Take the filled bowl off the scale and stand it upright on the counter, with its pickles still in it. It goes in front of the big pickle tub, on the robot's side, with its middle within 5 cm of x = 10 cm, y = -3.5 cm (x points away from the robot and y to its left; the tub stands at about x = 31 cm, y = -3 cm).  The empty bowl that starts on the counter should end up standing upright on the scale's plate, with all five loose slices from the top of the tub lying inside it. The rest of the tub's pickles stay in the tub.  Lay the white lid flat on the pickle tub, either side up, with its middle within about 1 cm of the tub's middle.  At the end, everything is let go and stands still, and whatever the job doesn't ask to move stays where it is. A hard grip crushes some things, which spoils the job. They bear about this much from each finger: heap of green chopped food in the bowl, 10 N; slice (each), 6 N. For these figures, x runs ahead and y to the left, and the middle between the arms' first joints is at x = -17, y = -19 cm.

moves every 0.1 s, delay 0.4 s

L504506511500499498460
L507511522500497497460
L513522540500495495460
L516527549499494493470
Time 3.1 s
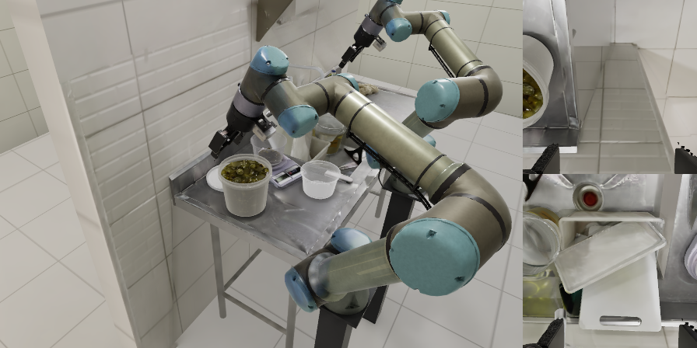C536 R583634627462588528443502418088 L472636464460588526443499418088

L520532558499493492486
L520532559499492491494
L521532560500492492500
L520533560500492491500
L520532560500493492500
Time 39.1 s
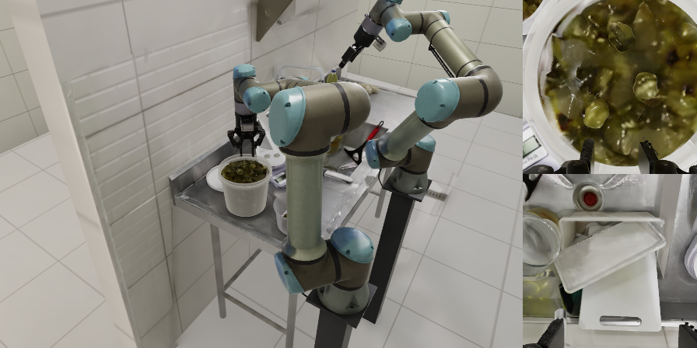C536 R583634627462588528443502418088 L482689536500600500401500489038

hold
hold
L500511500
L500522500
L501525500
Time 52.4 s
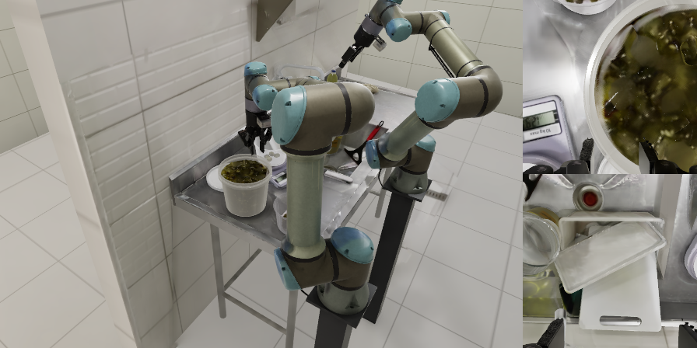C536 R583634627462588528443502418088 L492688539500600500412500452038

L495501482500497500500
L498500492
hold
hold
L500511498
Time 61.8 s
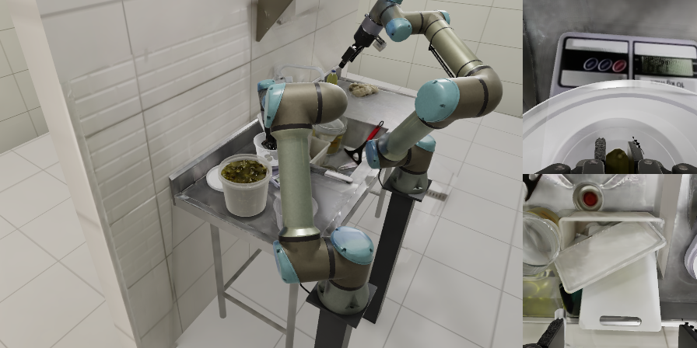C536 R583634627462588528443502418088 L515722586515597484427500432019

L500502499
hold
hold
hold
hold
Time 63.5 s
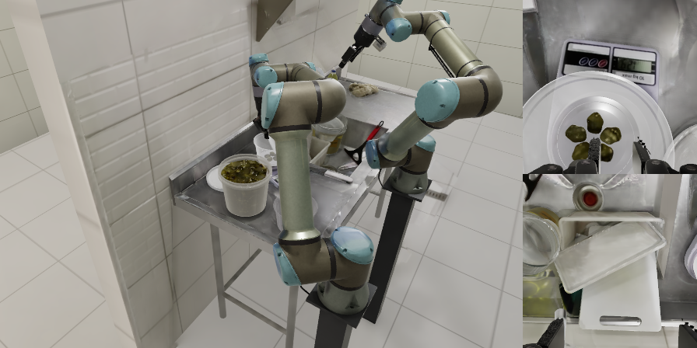C536 R583634627462588528443502418088 L499695588512598488433499425028

L474557502504487506507
L484560501504489505500
L493549500503492504500
L494535500502494503500
L497516500501497501500
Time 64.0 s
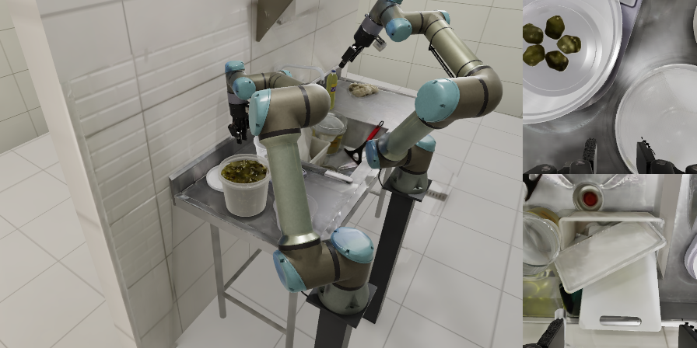C536 R583634627462588528443502418088 L475707590504600497451499413035

L499507499
hold
hold
hold
hold
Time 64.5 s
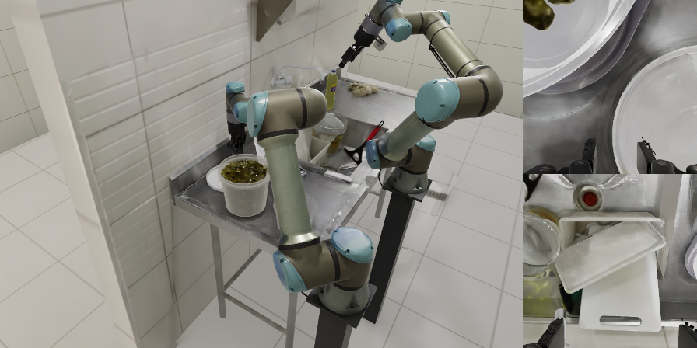C536 R583634627462588528443502418088 L473722590500600500459500409035

L500510500
L500520500
L500526500
L500525500
L500519500
L500515499
L500508499499500500466
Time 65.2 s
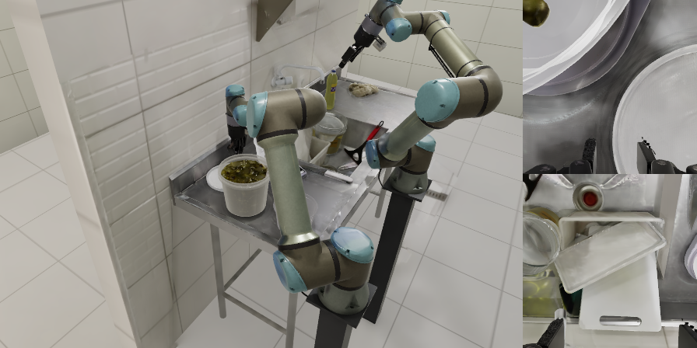C536 R583634627462588528443502418088 L473727590500600501459501409035

L500504499499500500466
L500501500500500500466
L500500501500500501483
hold
hold
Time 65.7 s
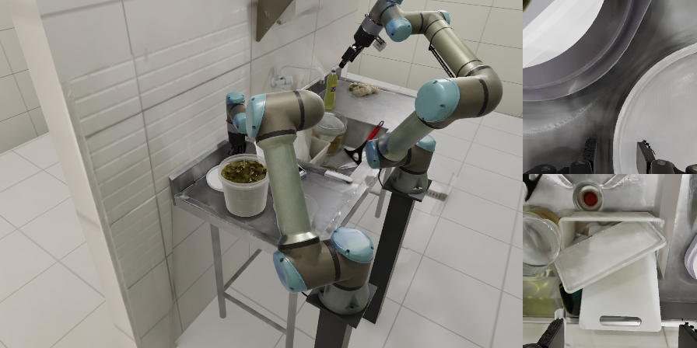C536 R583634627462588528443502418088 L473733590500600500459500409018

hold
hold
L502488502
L504477503
L507459507
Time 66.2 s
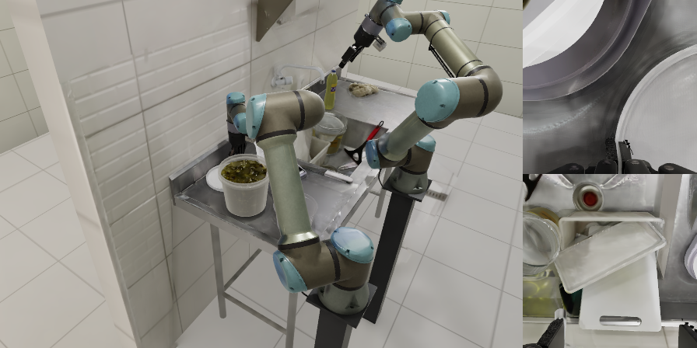C536 R583634627462588528443502418088 L472733590500600500459500409004

L509449510
L506443513
L502444513
L497445512
L496445512
L497443507
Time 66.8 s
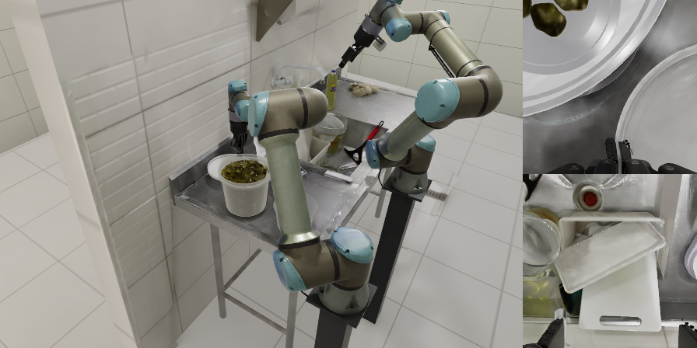C536 R583634627462588528443502418088 L475716593500600500459500409004

L498441503
L504448487
L508454475
L517478452
L523495440
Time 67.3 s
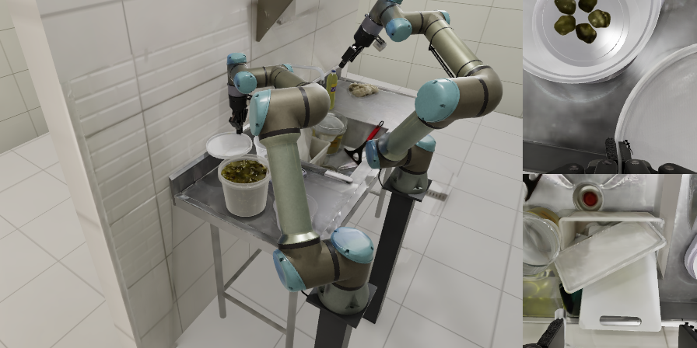C536 R583634627462588528443502418088 L474691597500600500459500409004

L527507431
L526506431
L525506433
L524506436
L519504451
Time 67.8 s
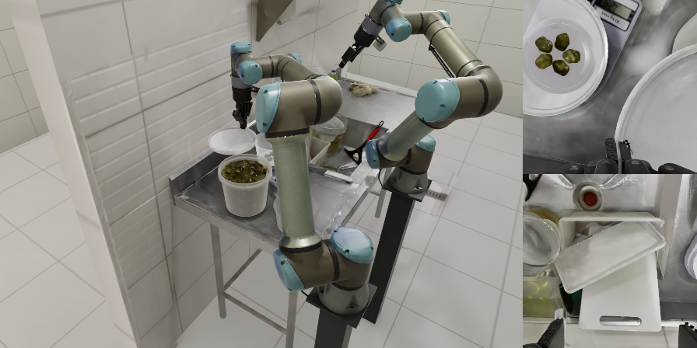C536 R583634627462588528443502418088 L482682576500600500459500409004

L514503464
L506500484
L503499494
L500499501
hold
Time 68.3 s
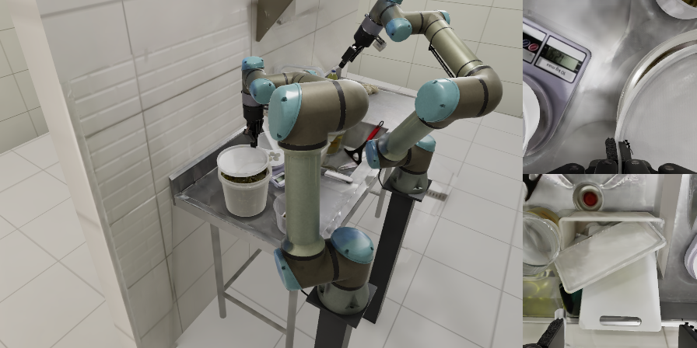C536 R583634627462588528443502418088 L492685550500600500459500409004

hold
L500505500
L500511500
L500514500
L500513500
L500507500500500500523
L500503500500500499523
L500501500500500499523
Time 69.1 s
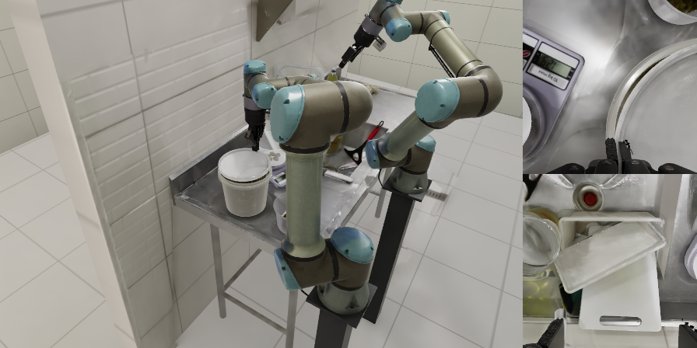C536 R583634627462588528443502418088 L492688548500600500459500409004

L500501500500500500510
hold
hold
hold
hold
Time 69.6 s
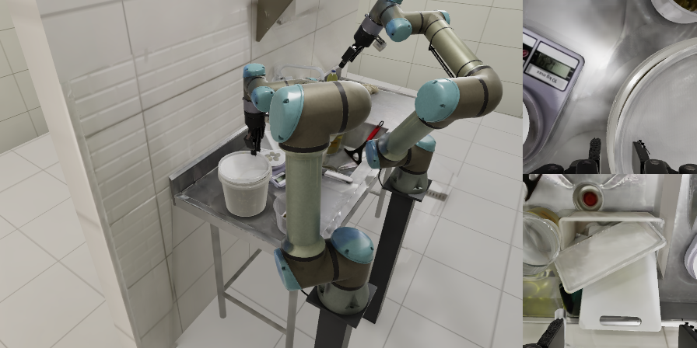C536 R583634627462588528443502418088 L492689548500600500459500409027

L500489500500500500534
L500478500500500500534
L500461500500500500533
L500453500500500500520
L500445500500500500507
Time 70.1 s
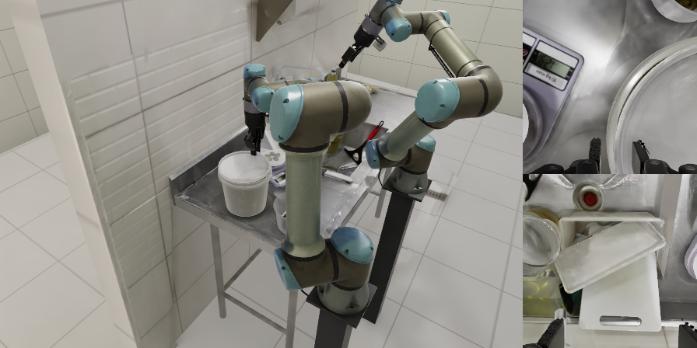C536 R583634627462588528443502418088 L492689548500600500459500409027

L500444500
L500455500
L500466500
L500484500
L500492501
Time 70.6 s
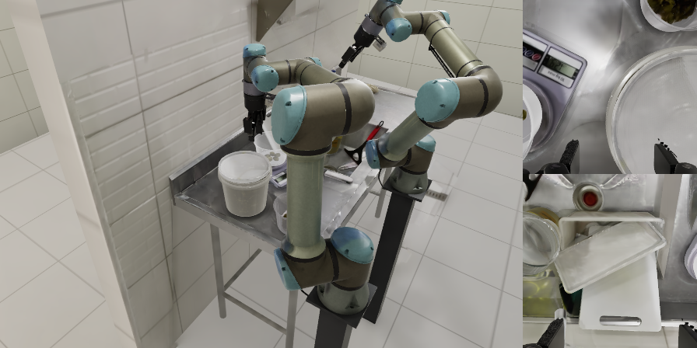C536 R583634627462588528443502418088 L492668548500600500459500409061

hold
hold
hold
hold
hold
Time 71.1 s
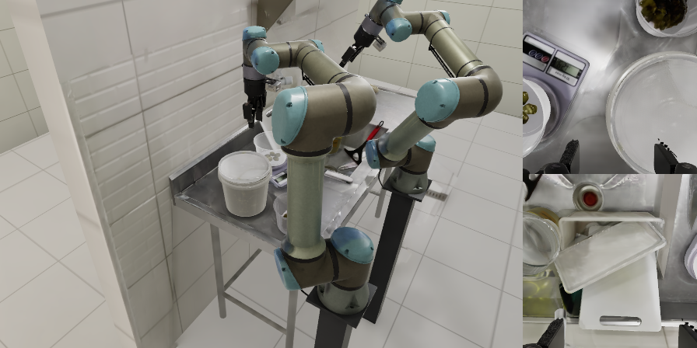C536 R583634627462588528443502418088 L492659548500600500459500409061

hold
hold
hold
hold
hold
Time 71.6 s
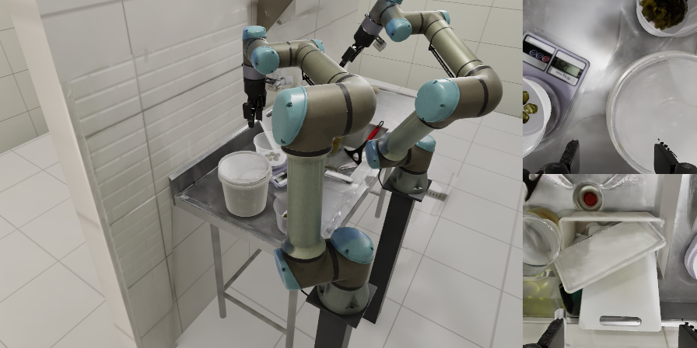C536 R583634627462588528443502418088 L492659548500600500459500409061

hold
hold
hold
hold
hold
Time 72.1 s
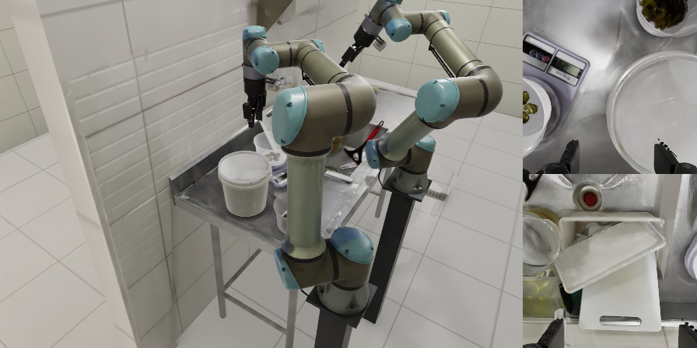C536 R583634627462588528443502418088 L492659548500600500459500409061

done
